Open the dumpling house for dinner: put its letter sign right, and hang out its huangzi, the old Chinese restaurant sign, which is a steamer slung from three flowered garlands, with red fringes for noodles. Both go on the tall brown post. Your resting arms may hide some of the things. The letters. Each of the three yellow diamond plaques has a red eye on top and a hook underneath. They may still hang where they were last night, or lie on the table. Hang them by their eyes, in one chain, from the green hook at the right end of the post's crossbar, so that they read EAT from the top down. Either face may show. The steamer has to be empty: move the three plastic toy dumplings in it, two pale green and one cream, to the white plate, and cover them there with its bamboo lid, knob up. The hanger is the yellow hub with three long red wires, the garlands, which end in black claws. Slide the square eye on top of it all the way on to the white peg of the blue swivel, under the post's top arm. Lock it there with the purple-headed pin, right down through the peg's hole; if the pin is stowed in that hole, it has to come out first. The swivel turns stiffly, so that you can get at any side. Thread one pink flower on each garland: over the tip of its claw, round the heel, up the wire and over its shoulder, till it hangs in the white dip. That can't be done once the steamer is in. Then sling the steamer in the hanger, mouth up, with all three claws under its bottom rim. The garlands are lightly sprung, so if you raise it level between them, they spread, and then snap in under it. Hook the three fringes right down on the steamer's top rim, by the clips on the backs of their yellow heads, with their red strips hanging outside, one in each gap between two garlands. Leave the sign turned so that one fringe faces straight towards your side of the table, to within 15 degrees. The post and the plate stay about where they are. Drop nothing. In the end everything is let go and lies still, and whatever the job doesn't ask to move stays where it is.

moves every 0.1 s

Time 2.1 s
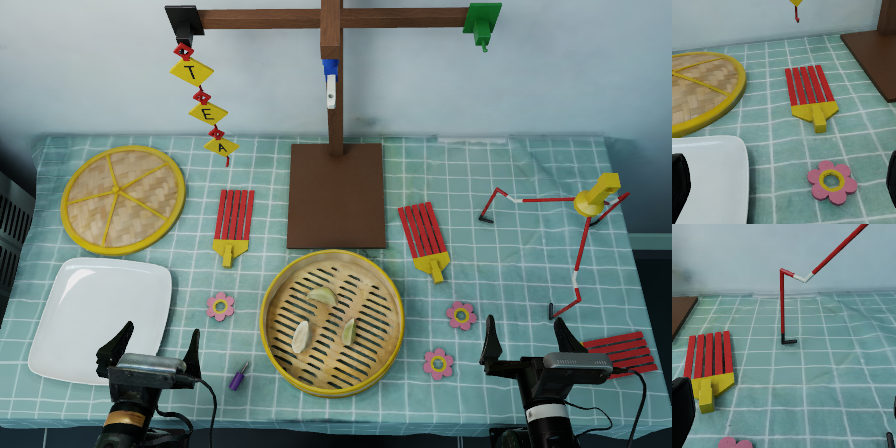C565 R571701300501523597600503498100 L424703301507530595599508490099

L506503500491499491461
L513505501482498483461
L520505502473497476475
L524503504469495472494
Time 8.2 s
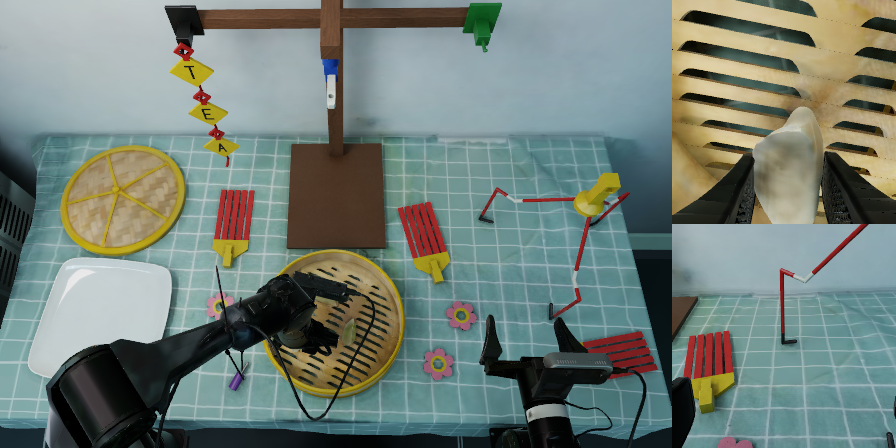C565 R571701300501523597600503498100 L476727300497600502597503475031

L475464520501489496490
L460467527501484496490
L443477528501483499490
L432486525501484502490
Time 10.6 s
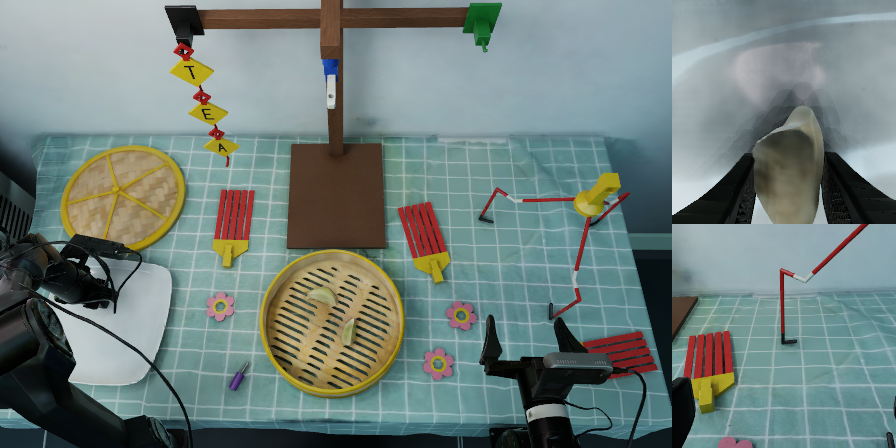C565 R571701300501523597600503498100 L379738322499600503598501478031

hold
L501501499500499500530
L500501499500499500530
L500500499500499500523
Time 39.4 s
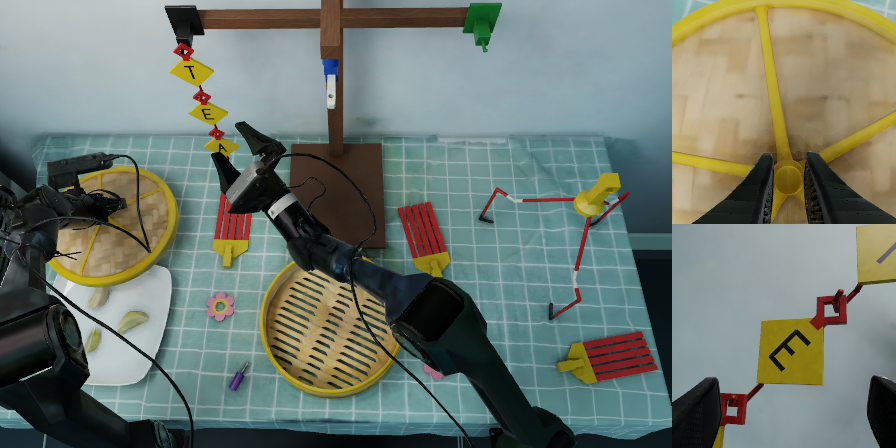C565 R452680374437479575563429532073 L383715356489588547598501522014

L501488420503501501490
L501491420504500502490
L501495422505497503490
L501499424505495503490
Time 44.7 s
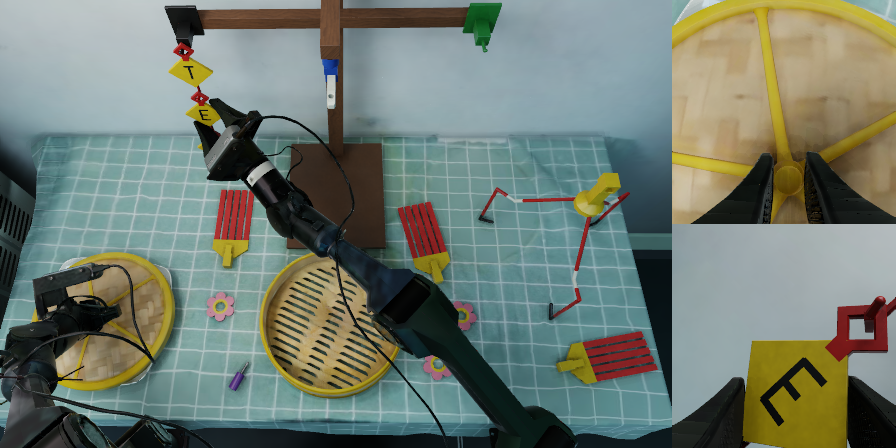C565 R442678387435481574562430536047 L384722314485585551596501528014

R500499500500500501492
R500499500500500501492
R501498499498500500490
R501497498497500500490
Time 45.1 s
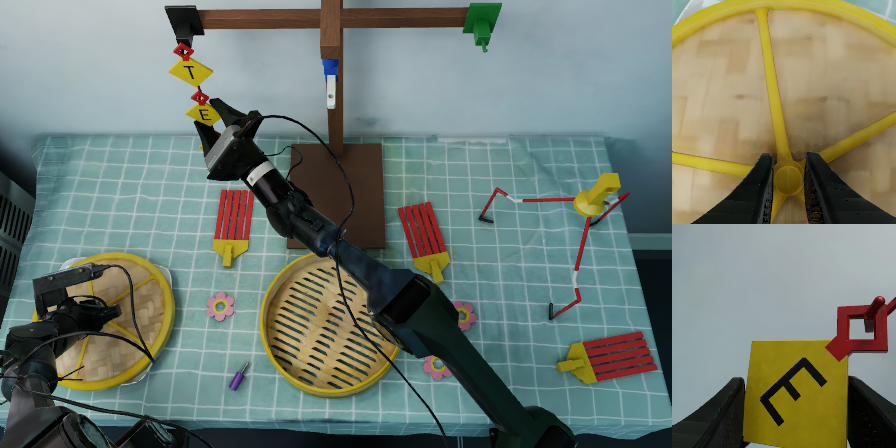C565 R442678387436481574562430536047 L384722314485585551596501528014

R501497496496500500490
R501496494495500500490
R501497492495500500490
R500498490494499500490
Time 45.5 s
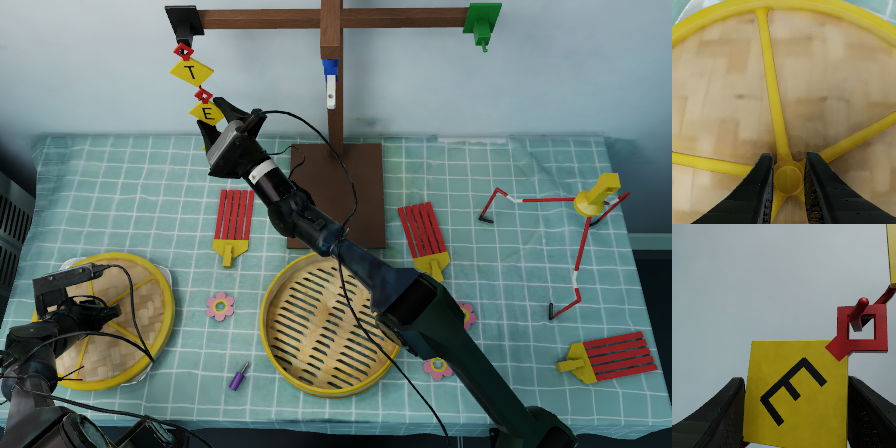C565 R444677387436485576563433539047 L384722314485585551596501528014

R498499487495499500490
R497500486495499499490
R496499488496499499490
R497498490
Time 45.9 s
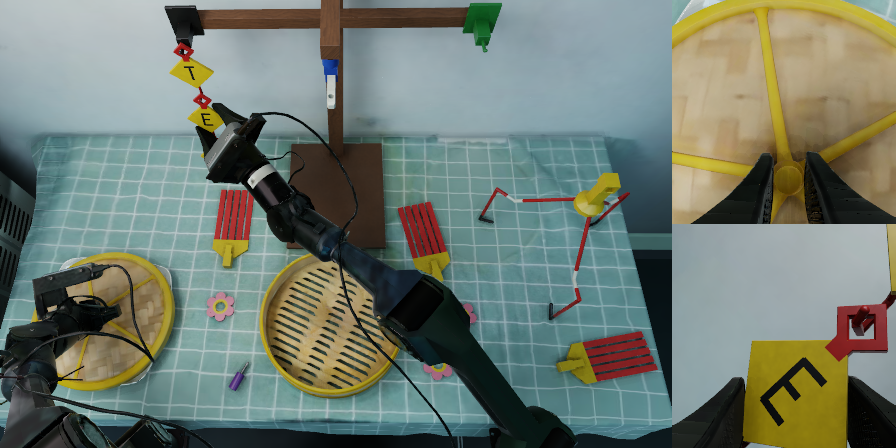C565 R444677384436489576562435543047 L384722314484585551596501528014

R498497493
R498497494
R498496494
R498496493
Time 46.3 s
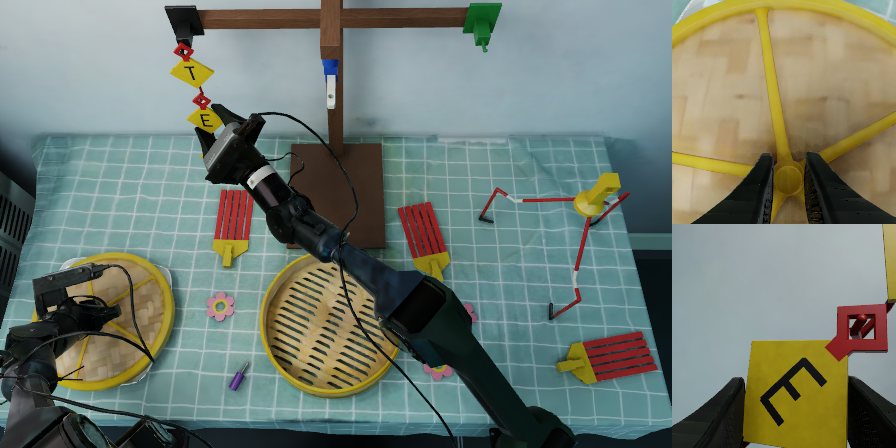C565 R444676383436490576562435544047 L384722314484585550596501528014

R498496493
R498496493
R498496493
R498495493
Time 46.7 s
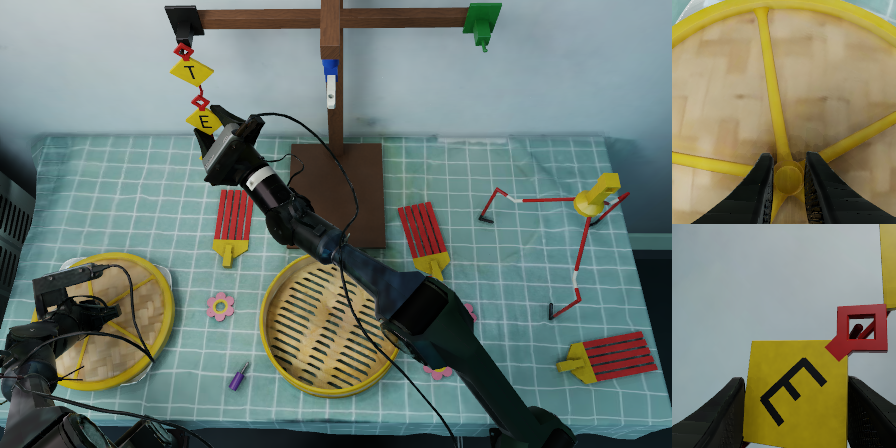C565 R443675382436491576562435544047 L384722314484585550596501528014

R498496494
R499496496
R499497496
R499498497
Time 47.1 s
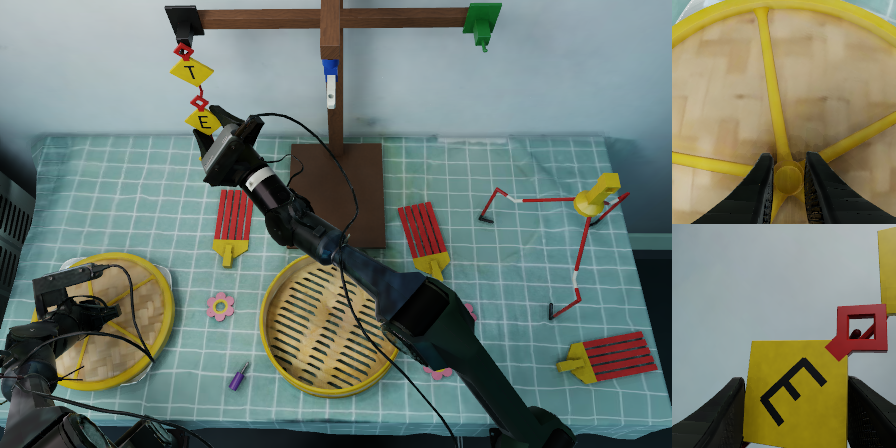C565 R443675381436491576561435544047 L384722314484585550596501528014

R499498497
R499498497
R499498497
R499498498
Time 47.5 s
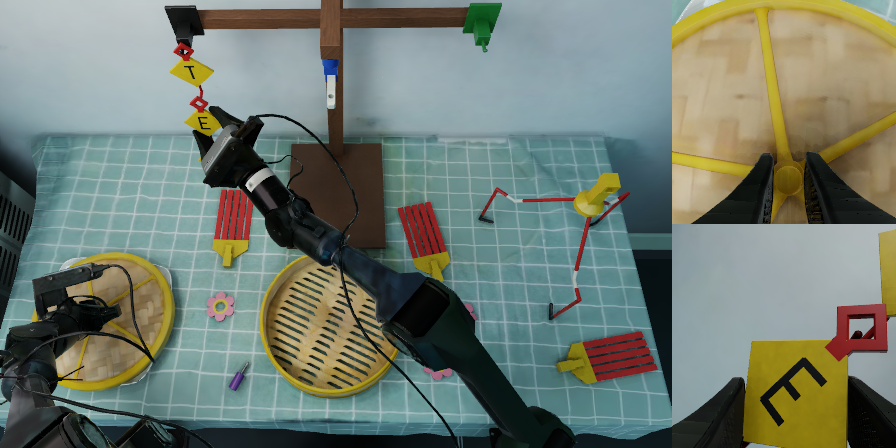C565 R443675380435491576561435544047 L384722314484585550596501528014

R499498499
hold
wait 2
R503498493502500501490 L500501499500500500540
R505497486503499502490 L500501499500500500540
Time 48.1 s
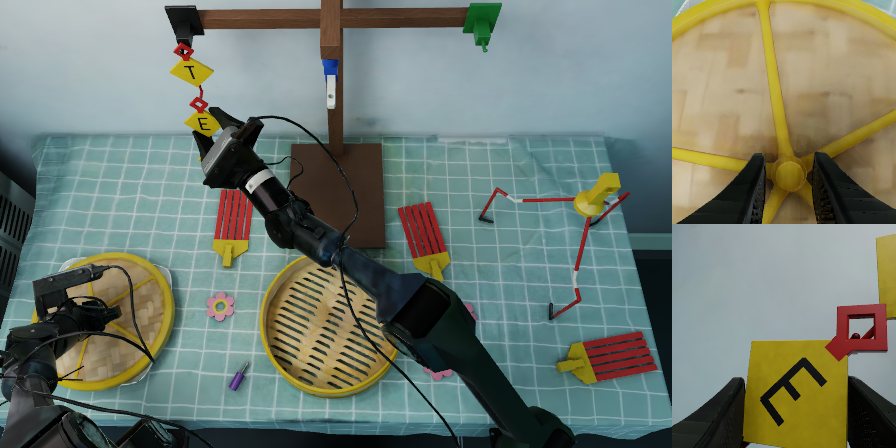C565 R444674379436490576562434543047 L384724312485586549596500529032

R515503492507498500490 L500499501500501500540
R522509500511496498490 L499493506502501502530
R536514508509494498490 L499492506502501502516
R550517515505494500490 L498493506502501502506
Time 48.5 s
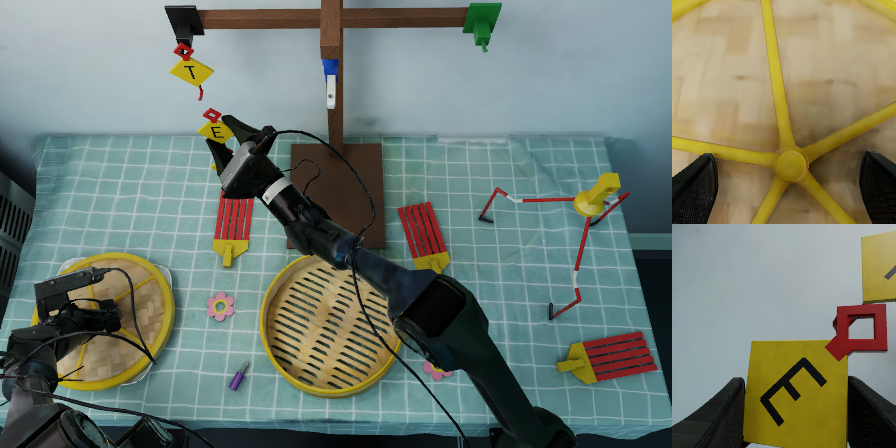C565 R451677378432484572559430540047 L384725312485586548595500530071

R558512513499494502490 L503482497501501501500
R560504508495493504490 L508472487500502499500
R559497501494494504490 L508464492502503505500
R558493498494494503490 L505462501505505512500
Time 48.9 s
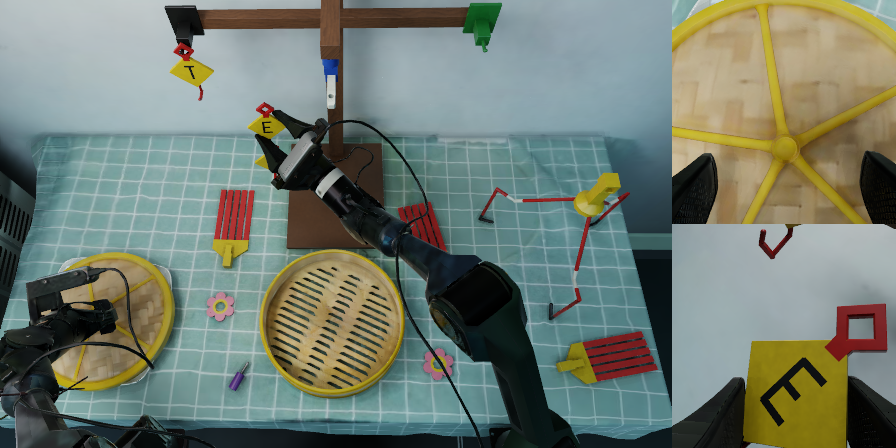C565 R471678381429484569559434546047 L385716310483585550596503527071

R557492495495496501490 L506452523512509522500
R557492495496497499490 L511443539517514528500
R557491493497498498490 L517436552523515528500
R557491493497498498490 L521432558527515526500
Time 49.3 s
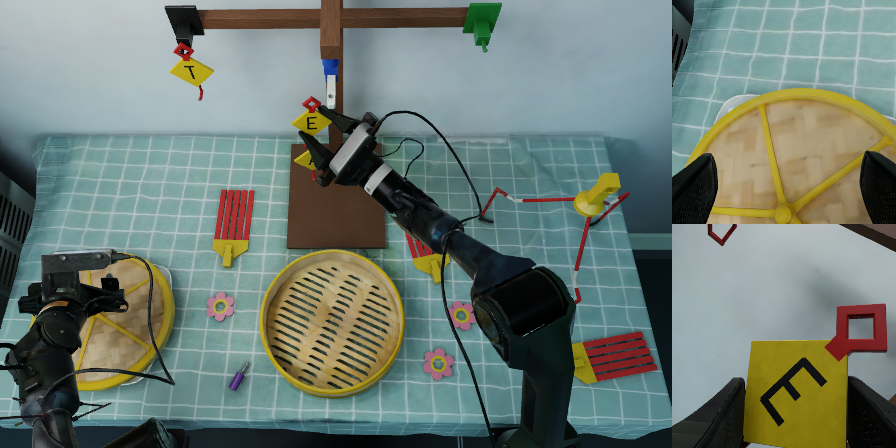C565 R490673379427487567558435550047 L390699323471567568595527514071

R557490492497499499490 L524432561533511516500
R557490491497500499490 L526432561537508508500
R557490491 L529434560538506500500
R557490491498501499490 L530438559537506496500
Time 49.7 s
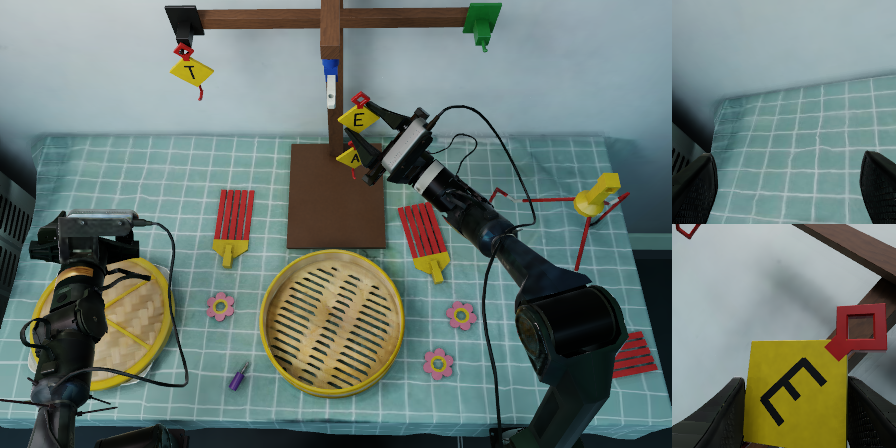C565 R509667376427488568558436550047 L399678343474534591594531515071

R556490490498502498490 L535441557534511501500
R556490490498503498490 L539442555532515507500
R556490490497503499490 L549446552530521517500
R556490490497504499490 L555450548529523523500
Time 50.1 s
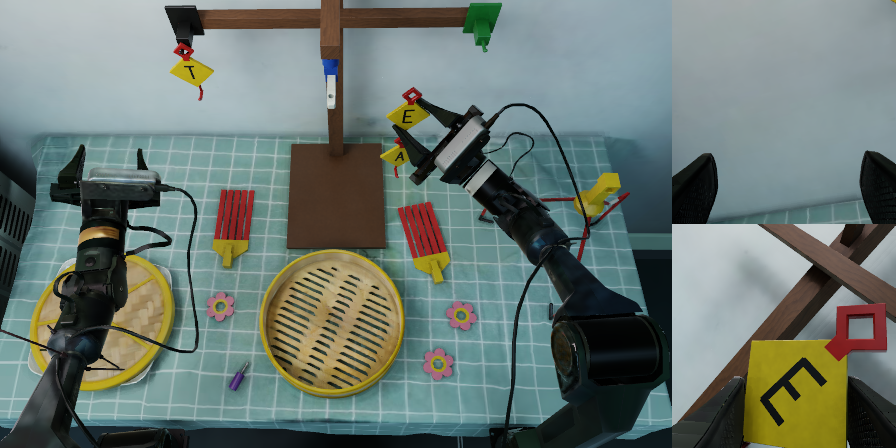C565 R527661372430488570559435548047 L412660362489499599593535510071

R555491490497504499490 L562464539526523530500
R554492490497505499490 L565476530523522534500
R547494492498505499490 L557490520518516531500
R541496494498505499490 L548499513513512526500
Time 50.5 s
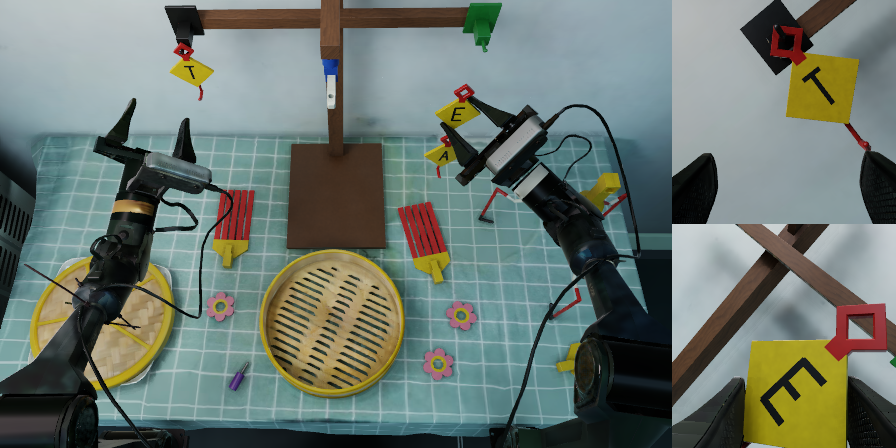C565 R544656369434489574560434544047 L432653372517478596578563501071

R525500497498503500490 L529501506508507515500
R513503499497502501490 L514500503504503507500
R506506500497501501490 L505498501502501502500
R504506501497501501490 L502498500
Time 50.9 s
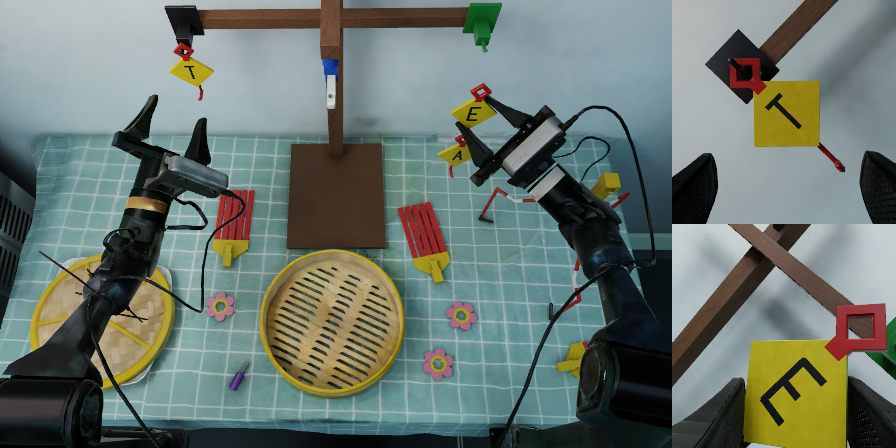C565 R548655368435489575561434543047 L437654373523476594572570501071

R504507502 L502499500
R504506502 L502499500
R504506502
R503505502
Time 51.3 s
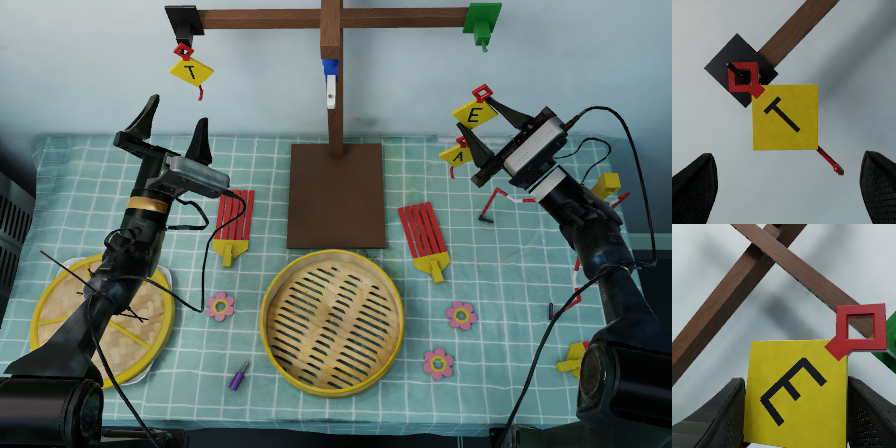C565 R549655368435489575562435544047 L437654373523475594571570501071

R502504502
R501503501
R501503501
R500502501
R500502501
hold
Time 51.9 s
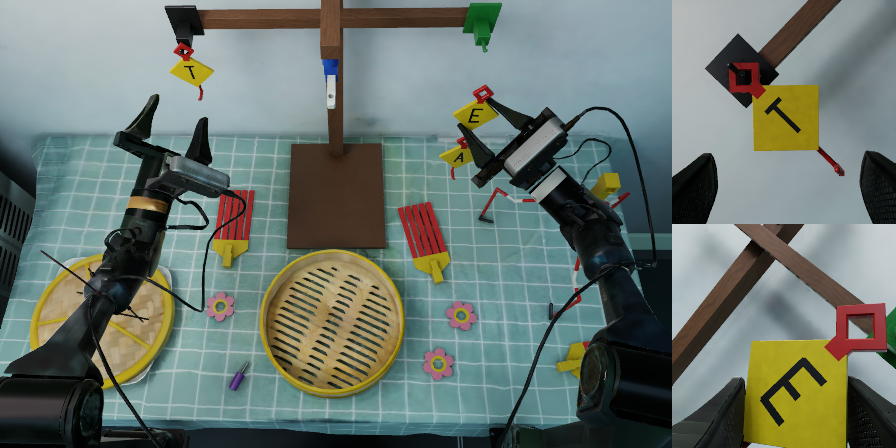C565 R549656368435490576562435544047 L437654373523475594572570501071

hold
hold
R501496507499499499490
R502492514
R502486519499499499490
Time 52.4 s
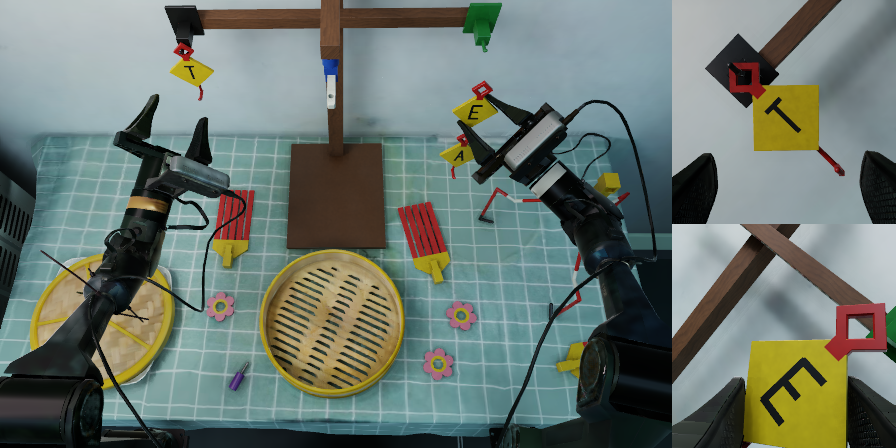C565 R549656370435492575561435546047 L437654373523475594572570501071

R503483520499499499490
R503481520500499499490
R503480519501498498490
R502486513
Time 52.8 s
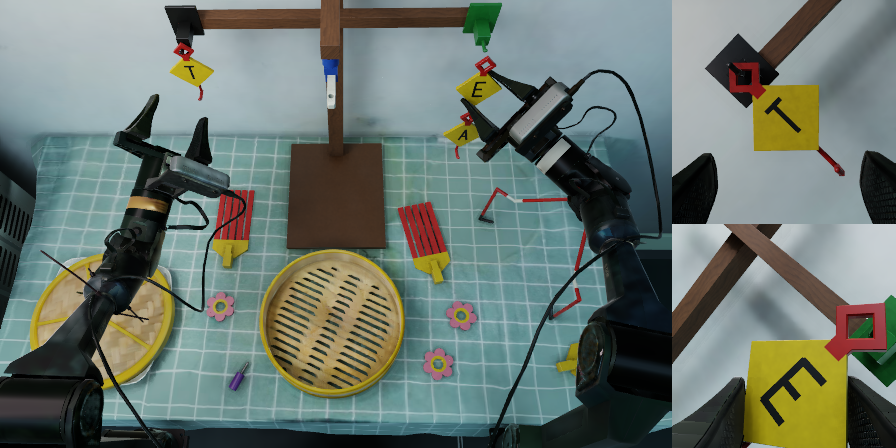C565 R550651377433493574560435547047 L437654373523475594572570501071

R501491507
R501494502
R501495501
R501495501
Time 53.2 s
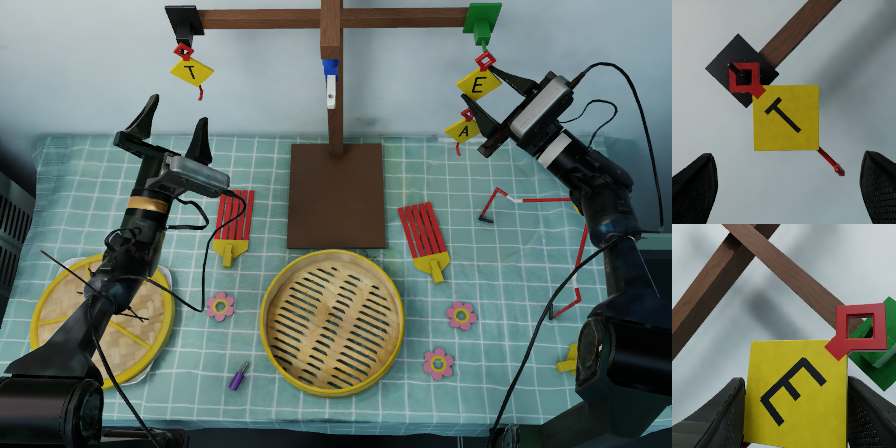C565 R550651378433493574559435548047 L437654373523475594572570501071

R501494501
R501495501
R501497500
hold
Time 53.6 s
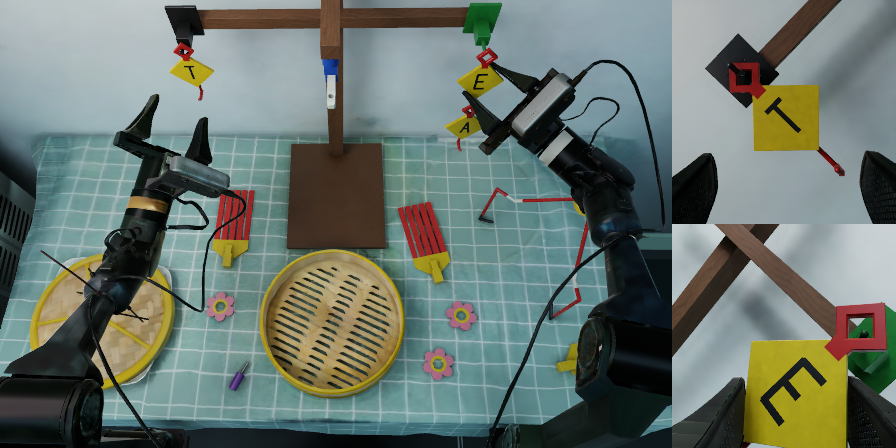C565 R551649378433493574559434547047 L437654373523475594572570501071

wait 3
R500500502
R499500504
R499501506
R499502507
R499503508500499500490
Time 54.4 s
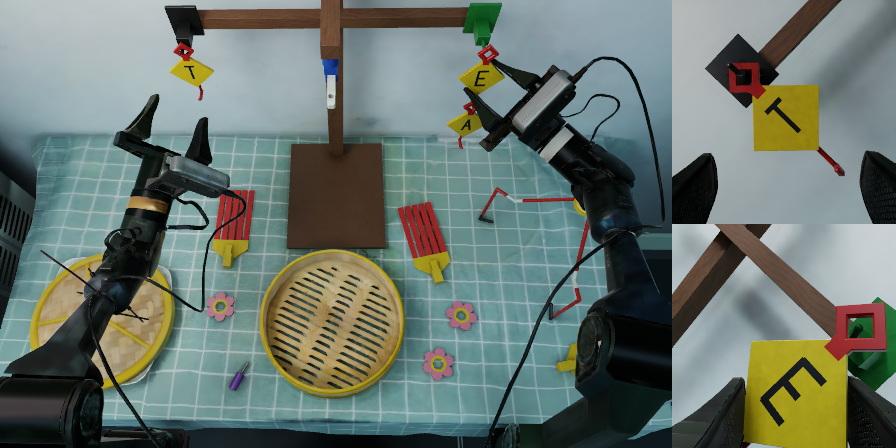C565 R551650380433493574559434546047 L437654373523475594572570501071

R499503508
R498503508
R497503507
R497503507
